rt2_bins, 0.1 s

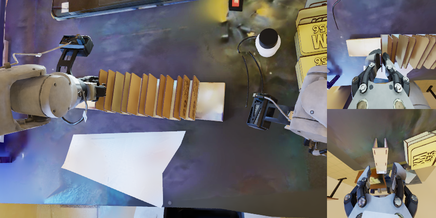R 299 -325 91, -2 -8 -100, 95 -31 0, 59. L 406 167 94, 24 -3 -97, -13 -99 0, 3. Camera 235 -201 859, 14 25 -96, -1 -97 -26

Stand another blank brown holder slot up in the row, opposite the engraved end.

0 128 128 121 128 128 128 128 128 128 126 128 128 128 255
